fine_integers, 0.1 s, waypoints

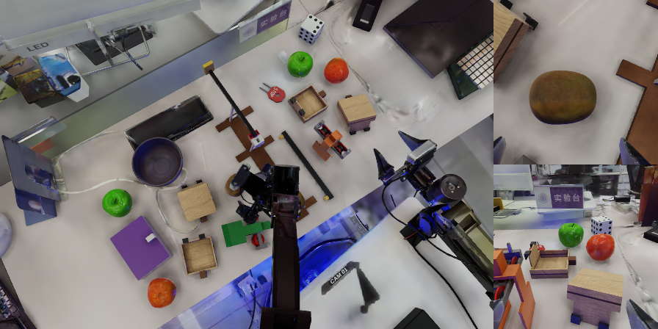R 244 -320 144, 99 -8 -10, -8 -100 -4, 84. L 395 43 79, 54 18 -82, 32 -95 0, 84. Camera 277 158 1062, 17 -16 -97, -63 -77 1
24442,-31992,14425,23098,-1357,20834,8380,39499,4303,7946,-28718,-4661,-9012,8380

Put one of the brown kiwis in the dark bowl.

24442,-31991,14428,23097,-1357,20836,8380,41694,5091,4946,-28666,-4608,-9108,8380
